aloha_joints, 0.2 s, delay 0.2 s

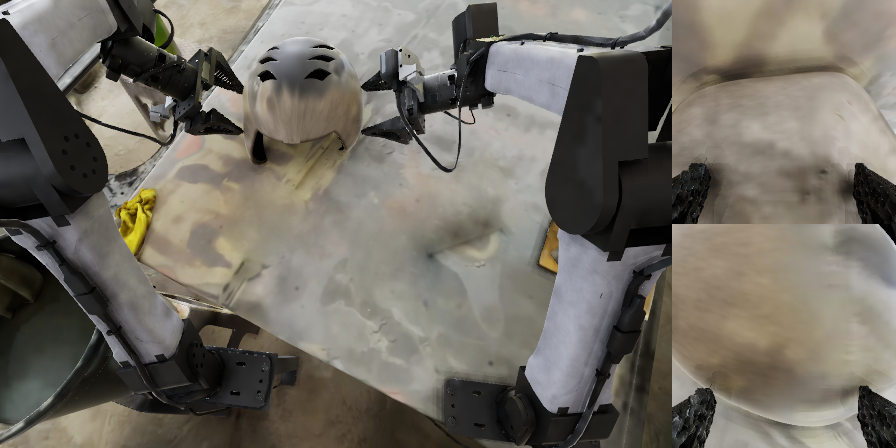R joints 10 131 95 -30 -67 -76, 448 13 92, -1 93 -36, 98 8 19, 82. L joints 16 125 104 -69 38 -78, 431 245 96, 15 -59 -79, 99 10 12, 82. Camera 53 0 552, 36 9 -93, 11 -99 -6
[0.274, 2.183, 1.810, -1.206, 0.666, -1.362, 0.88, 0.183, 2.286, 1.653, -0.518, -1.170, -1.335, 0.87]

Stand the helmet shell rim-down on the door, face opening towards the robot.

[0.271, 2.228, 1.838, -1.322, 0.638, -1.346, 0.88, 0.171, 2.301, 1.634, -0.643, -1.154, -1.345, 0.87]
